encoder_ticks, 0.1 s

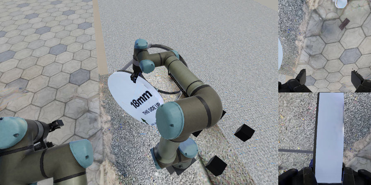R joints 73 -89 98 -106 -86 -40, 549 -259 587, 12 4 -99, -41 91 -1, 47. L joints 73 -127 113 -103 -81 -14, 372 318 727, 48 2 -88, 0 100 2, 88. Camera -69 118 1321, 53 -34 -77, -54 -84 0
2877,1039,3159,842,1071,1589,47,2875,604,3330,871,1125,1886,88

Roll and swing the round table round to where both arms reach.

2889,1060,3135,857,1061,1600,6,2875,604,3330,871,1125,1886,88
